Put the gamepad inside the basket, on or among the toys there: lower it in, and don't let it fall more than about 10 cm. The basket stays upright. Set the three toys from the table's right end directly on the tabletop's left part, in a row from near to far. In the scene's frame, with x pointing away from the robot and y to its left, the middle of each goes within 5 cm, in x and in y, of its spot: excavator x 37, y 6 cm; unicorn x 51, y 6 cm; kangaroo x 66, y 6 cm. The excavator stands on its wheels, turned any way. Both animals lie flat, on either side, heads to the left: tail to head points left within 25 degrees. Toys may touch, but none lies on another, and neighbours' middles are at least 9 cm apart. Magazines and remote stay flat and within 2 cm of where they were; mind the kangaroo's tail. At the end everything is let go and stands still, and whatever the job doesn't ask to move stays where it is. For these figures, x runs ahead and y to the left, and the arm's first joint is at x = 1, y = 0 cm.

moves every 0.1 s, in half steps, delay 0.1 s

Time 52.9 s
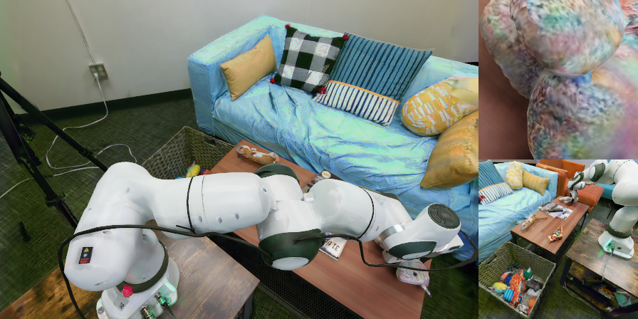C547 R645719334519598502597480511085e521610320

R514490497
R512490497
R510490497500500496495
R510490497500500496495
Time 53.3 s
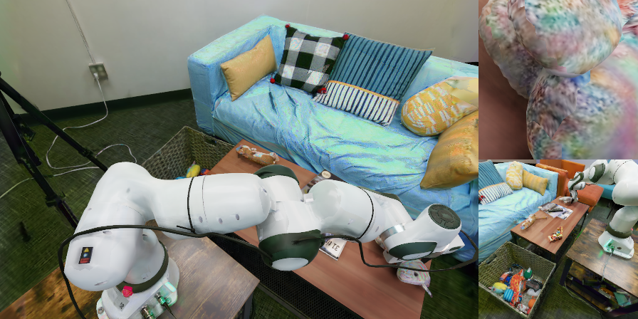C547 R646719334520598502597480510083e521610320

R510490497500500496490
R508490499500500496490
R508490499502500496490
R504492500500500498490
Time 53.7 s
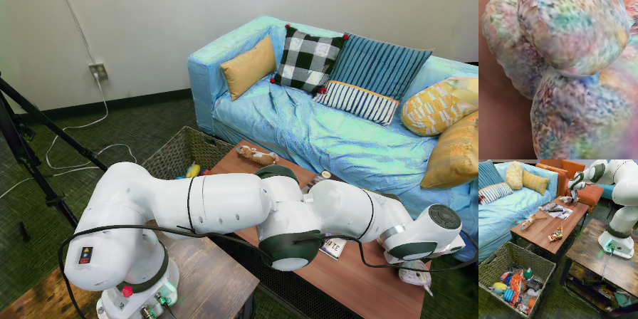C547 R646718334521598502597479510074e521611320

R502494500500500500490
R498496500500500500490
R498496500500500500490
R498498500500500500490
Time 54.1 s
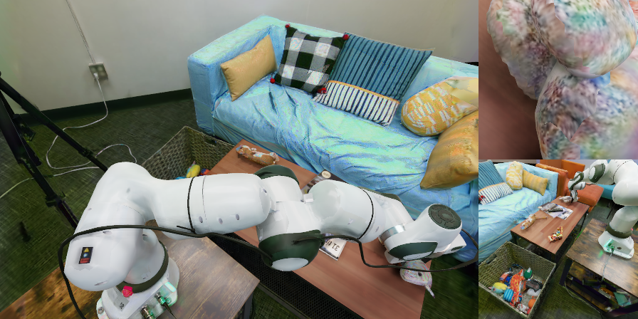C547 R647718334522598502597478510068e521611320

R496498500500500502490
R496498500500500502495
R496498500500500502495
R490468501500500502495
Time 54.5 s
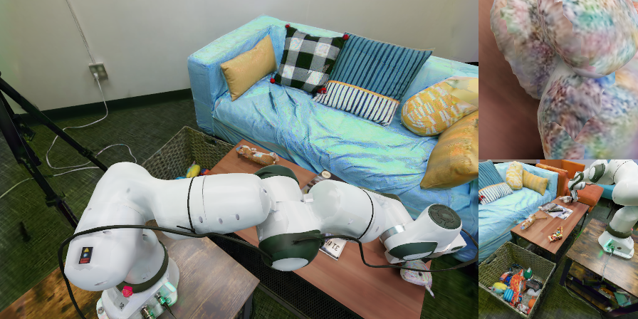C547 R647718334522598502597478510068e521609320

R482438504500500502505
R472396507
R461364508
R454374504
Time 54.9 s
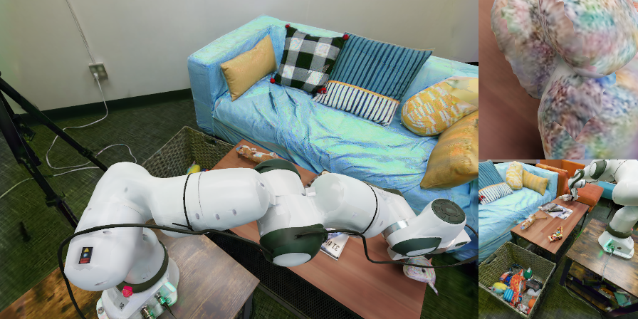C547 R647708335523597502597477510068e521601320

R450394501
R454438498
R459476496
R468498497
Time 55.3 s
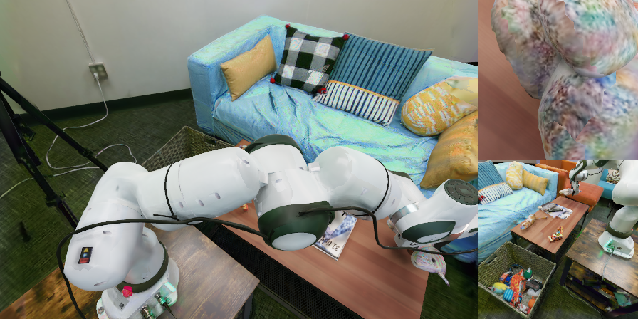C547 R644694336523597502597477510068e519587320

R478506498
R486504501
R490498503
R494494503
